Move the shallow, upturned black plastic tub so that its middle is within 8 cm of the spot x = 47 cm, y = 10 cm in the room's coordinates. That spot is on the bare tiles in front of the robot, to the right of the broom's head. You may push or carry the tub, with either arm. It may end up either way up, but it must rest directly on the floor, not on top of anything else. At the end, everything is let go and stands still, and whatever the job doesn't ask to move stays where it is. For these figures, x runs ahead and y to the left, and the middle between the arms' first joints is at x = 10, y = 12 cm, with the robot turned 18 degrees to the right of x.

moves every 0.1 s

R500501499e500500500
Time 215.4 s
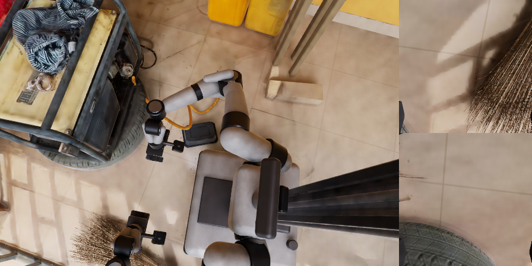C572 R462763314501600497480498402089e532703360 L446757233496600505480504402089e497702163

R500504499500503499500e499501499
R499506497499506498500e498501499
R500509494498508496500e497502498
R499512491497510495500e495503497
R497514491497513494500e494503496
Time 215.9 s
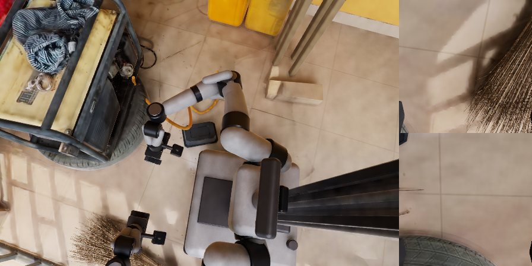C572 R462765311505600495471497404089e531704359 L446757233496600505480504402089e497702163

R498517490498514494500e494503496
R498518489498515493500e493504496
R499521489499517493500e493504495
R499524490500519492500e492504495
R501526490501519492500e492504494
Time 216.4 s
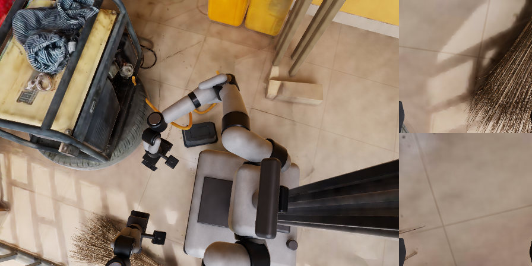C572 R462776305517598489442501419089e527706357 L446757233496600505480504402089e497702163

R502528493502520492500e491504494
R504529495504520492500e491503493
R506531498506520491500e490503492
R507532500508520492500e489503492
R509532504510520493500e490502492
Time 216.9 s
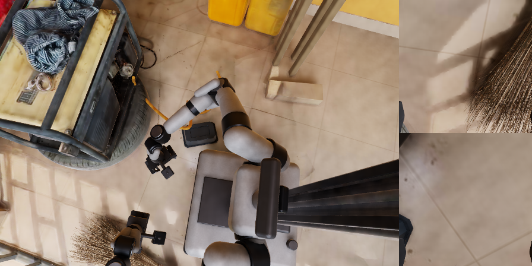C572 R466792303529595490418519445089e523707354 L446757233496600505480504402089e497702163

R512532508512519494500e490502492
R514531513514519494500e490502492
R515530517516518495500e490501491
R516527521517516497500e490501491
R517523525518514498500e491500492
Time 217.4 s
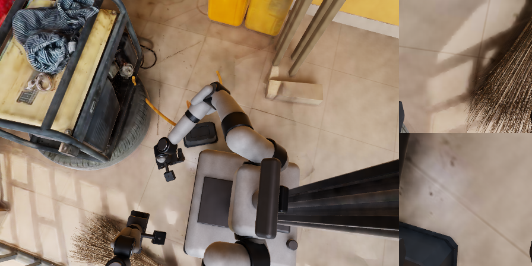C572 R475806309537593501409536478089e519708350 L446757233496600505480504402089e497702163

R517520529520514499500e491500492
R516516532521513500500e491500491
R515512533521510501500e491500492
R513508535520509502500e492499492
R512504535520508503500e493498493
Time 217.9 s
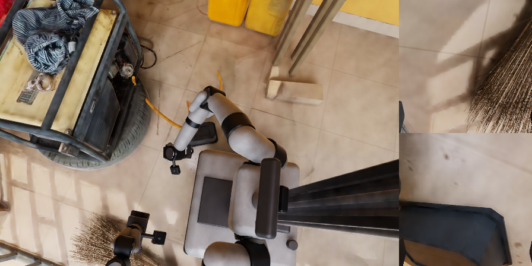C572 R485814324541588525409540512089e515708346 L446757233496600505480504402089e497702163

R511500534519507503500e493498493
R509497531518505503500e494499494
R507495529517504504500e495499494
R506494527515504504500e495499495
R503494524513503504500e496499496
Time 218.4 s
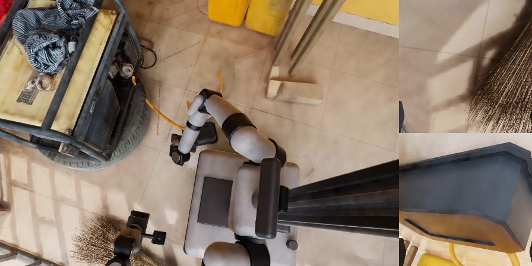C572 R492813340541578547410528533089e513707344 L446757233496600505480504402089e497702163

R501494520511502503500e496499497
R501496514508501502500e497499497
R500497509505500502500e498499498
R498498506503499501500e499499500
R499499504
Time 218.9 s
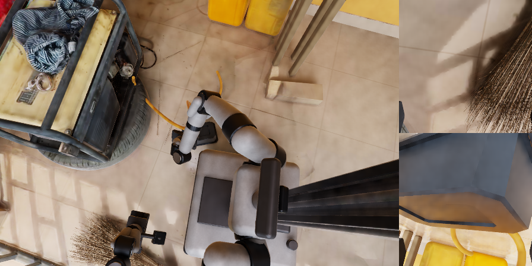C572 R492811344540575553410523536089e512707343 L446757233496600505480504402089e497702163

R500500503
R501500503
R501500503
R501500503
R501500503
R501500503
R501500502
R500500501
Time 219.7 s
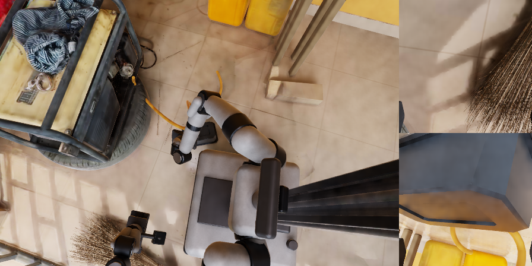C572 R492811345540574553410523536089e512707343 L446757233496600505480504402089e497702163

hold
hold
R502501503500501501460
R503502505500501501460
R504503507500500500460
R503503506500500501460
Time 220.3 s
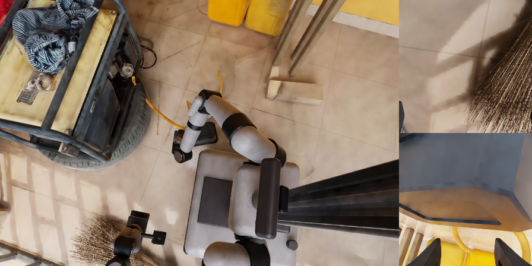C572 R494812347541574554410523537030e513707343 L446757233496600505480504402089e497702163

R502503505500500501462
R502504505500500501479
R500503502
R500503503
R501503504
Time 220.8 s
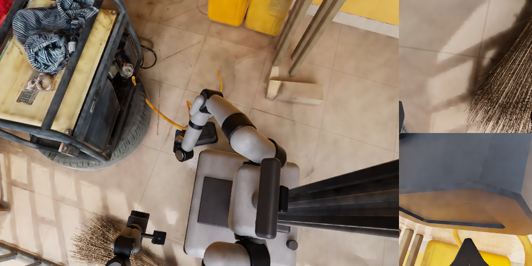C572 R495813349541574554410522537000e514708344 L446757233496600505480504402089e497702163

R502504505
R501503504
R500504503
R500505504
R501504504
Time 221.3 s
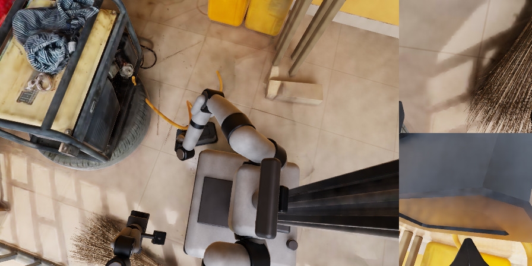C572 R497815350540574554410522537000e515709345 L446757233496600505480504402089e497702163

R500504504
R498504503
R498504502
R498505500
R498505500
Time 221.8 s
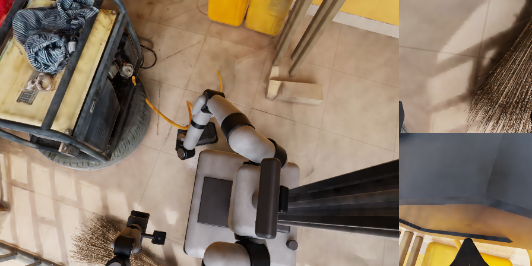C572 R497816351541574554410522538000e515710345 L446757233496600505480504402089e497702163

R497505500
R496505499
R496505499
R496505499
R497505499
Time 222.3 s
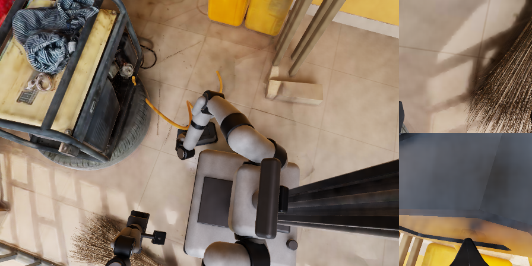C572 R497818352541574554410522538000e515712344 L446757233496600505480504402089e497702163

R500500500500500500500
R500500500
R499499499
R499499499
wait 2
R501501500
R499501499
R497501498
R493501496498499501500
R490502495497498501500
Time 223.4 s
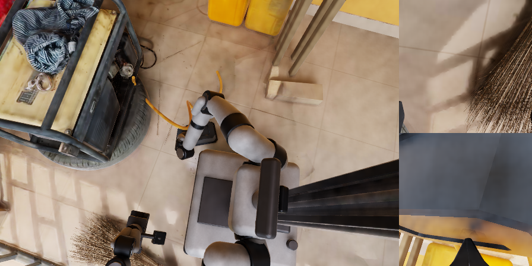C572 R496818352541574554410522538000e515711344 L446757233496600505480504402089e497702163

R486502493496497502500
R482501491496496503500
R481500490497496503500
R480501490497496503500
R480503489496496503500
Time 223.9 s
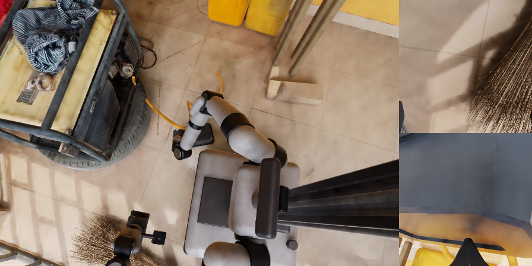C572 R490818349537577552408522533000e514711344 L446757233496600505480504402089e497702163

R480503490496496503500
R482502491496496502500
R480501488496496503500
R479501485496496503500
R481502485496496503500
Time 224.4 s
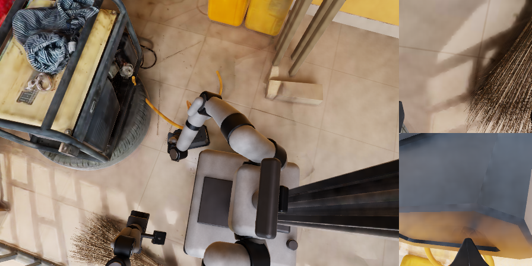C572 R483818345532580550406521528000e512711343 L446757233496600505480504402089e497702163

R482502487496497502500
R483502487497497502500
R482502485497496502500
R483502484496496502500
R484502484496497502500
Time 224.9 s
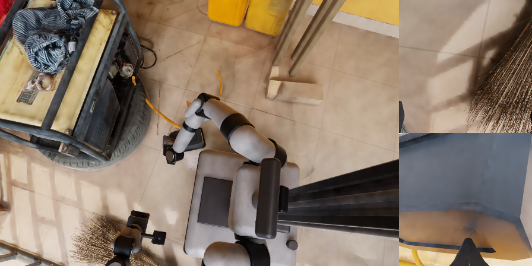C572 R477818341529583548405520523000e510711341 L446757233496600505480504402089e497702163

R484501484496497502500
R485501484496497502500
R485502484496497502500
R485501485497497502500
R486502485497497502500
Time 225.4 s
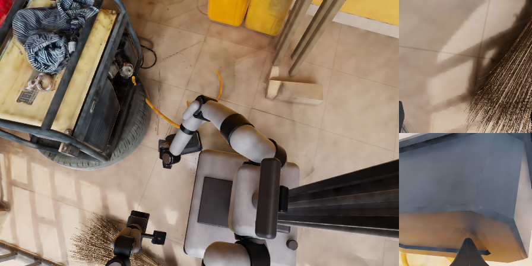C572 R472818336526585546404519519000e509711339 L446757233496600505480504402089e497702163

R486502483497497502500
R486503484497497502500
R488504485497497502500
R489506484497497502500
R490505482497497501500
